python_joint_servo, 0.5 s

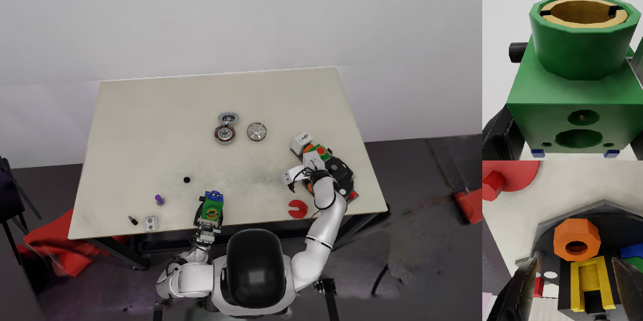R joints -98 -48 126 40 30 4 66, 349 -260 77, 0 -24 -97, 99 12 -3, 65. L joints -6 34 -44 30 20 -67 59, 255 119 101, 82 -27 50, -15 -95 -27, 63. Camera -100 35 1049, 49 -3 -87, -5 -100 0
right.servo_j([-1.716, -0.837, 2.196, 0.705, 0.528, 0.072, 1.155])
right.gripper.move(0.065)
left.servo_j([-0.097, 0.593, -0.771, 0.530, 0.356, -1.170, 1.026])
left.gripper.move(0.063)

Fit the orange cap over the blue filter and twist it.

right.servo_j([-1.713, -0.845, 2.207, 0.721, 0.508, 0.058, 1.135])
right.gripper.move(0.066)
left.gripper.move(0.049)
